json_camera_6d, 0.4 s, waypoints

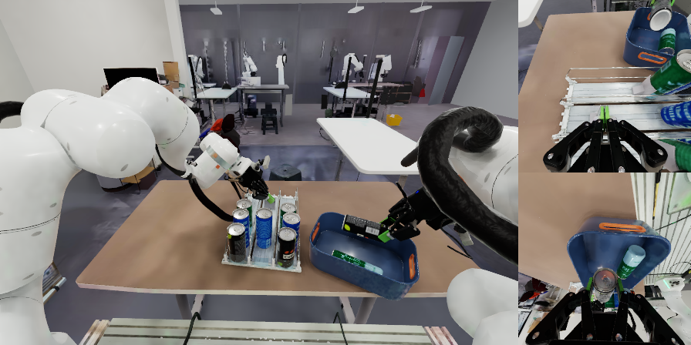R 357 169 613, -44 67 60, -44 42 -79, 53. L 47 109 858, 70 67 24, -14 46 -88, 1. Camera 569, -1 -88 -47
{"right": {"position": [0.357, 0.169, 0.613], "rotation": [0.781, 0.615, -0.109, -0.442, 0.422, -0.791], "gripper": 0.053}, "left": {"position": [0.047, 0.109, 0.858], "rotation": [0.702, -0.578, -0.416, -0.138, 0.462, -0.876], "gripper": 0.001}}

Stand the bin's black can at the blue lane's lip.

{"right": {"position": [0.329, 0.148, 0.601], "rotation": [0.883, 0.468, -0.029, -0.318, 0.553, -0.770], "gripper": 0.012}, "left": {"position": [0.047, 0.109, 0.858], "rotation": [0.702, -0.578, -0.416, -0.138, 0.462, -0.876], "gripper": 0.000}}
